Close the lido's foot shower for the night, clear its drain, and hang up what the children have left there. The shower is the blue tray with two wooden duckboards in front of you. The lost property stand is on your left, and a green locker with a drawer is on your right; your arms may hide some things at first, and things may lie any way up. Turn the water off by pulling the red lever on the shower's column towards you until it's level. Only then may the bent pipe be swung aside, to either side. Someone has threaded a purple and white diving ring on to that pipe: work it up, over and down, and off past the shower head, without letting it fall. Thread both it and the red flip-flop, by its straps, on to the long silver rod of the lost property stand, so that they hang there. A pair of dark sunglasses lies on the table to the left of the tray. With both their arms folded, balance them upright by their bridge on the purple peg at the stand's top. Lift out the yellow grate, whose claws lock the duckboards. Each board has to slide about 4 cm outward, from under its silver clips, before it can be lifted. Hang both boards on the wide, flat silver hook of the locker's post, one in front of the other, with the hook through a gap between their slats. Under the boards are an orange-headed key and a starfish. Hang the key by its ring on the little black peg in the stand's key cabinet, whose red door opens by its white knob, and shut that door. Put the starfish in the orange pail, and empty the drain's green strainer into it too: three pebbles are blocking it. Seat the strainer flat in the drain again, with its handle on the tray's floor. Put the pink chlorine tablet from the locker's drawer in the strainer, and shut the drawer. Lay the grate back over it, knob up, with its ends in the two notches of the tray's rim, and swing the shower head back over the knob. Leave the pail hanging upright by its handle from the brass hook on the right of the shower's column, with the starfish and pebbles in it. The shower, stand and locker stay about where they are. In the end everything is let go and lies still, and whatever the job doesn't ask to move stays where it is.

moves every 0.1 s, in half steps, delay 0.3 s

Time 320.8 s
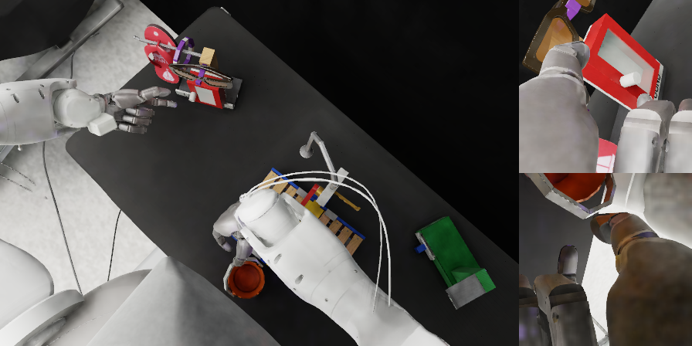C578 R484720252502581442548448429025e548631213 L445714340600499505501600501064e370627287

L506500498494496496500
L506498498492494496500
L506498498492494497500
hold
hold
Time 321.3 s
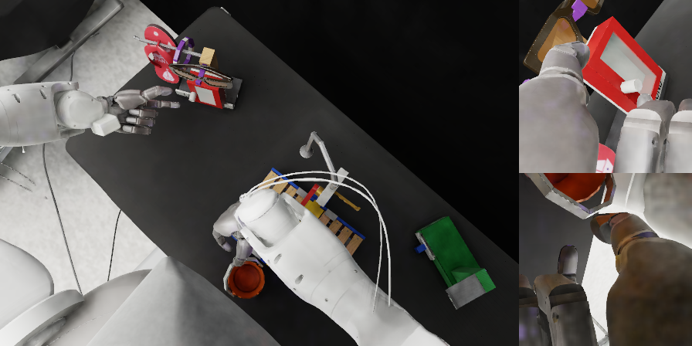C578 R484720252502581442548448429025e548631213 L447713340599495510506600496064e370627287

hold
hold
L505502510
L511504521
L515506523
L511504517
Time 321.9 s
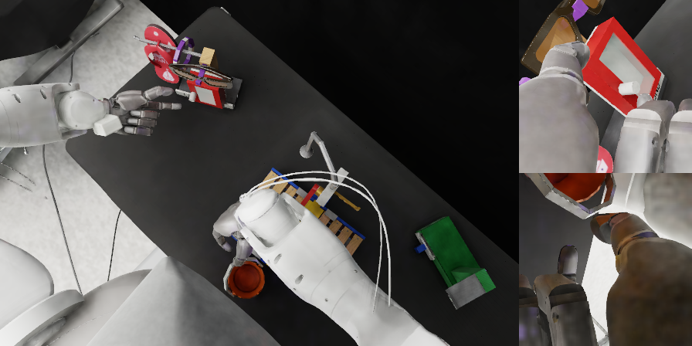C578 R484720252502581442548448429025e548631213 L447713341599495512506600494064e371628287

L513504515498498498500
L517506517496494496500
L513504511498496498500
L510500493492488494500
L513500479487478487500
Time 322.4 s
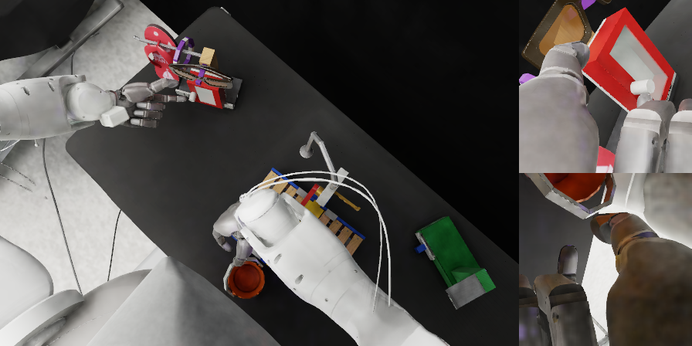C578 R484720252502581442548448429025e548631213 L451715346599493514508599493064e373630289

L507500484493486492500
L507500484494490496500
L509500479492486494500
L511502477493486492500
L513502479493488492500
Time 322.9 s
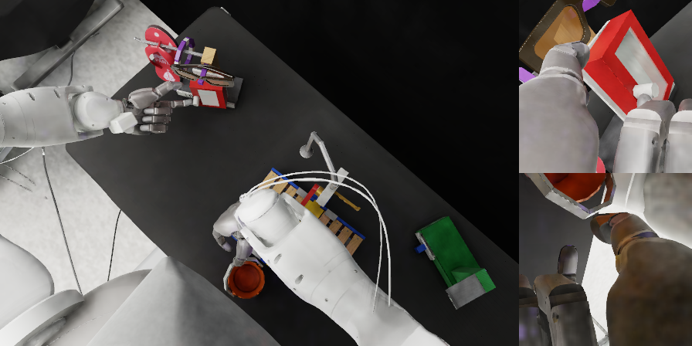C578 R484720252502581442548448429025e548631213 L454715343596488527516598487064e373631289

L515502479493488492500
L515502479493486492500
L519502479494486494500
L521502481494488494500
L521502483492490494500
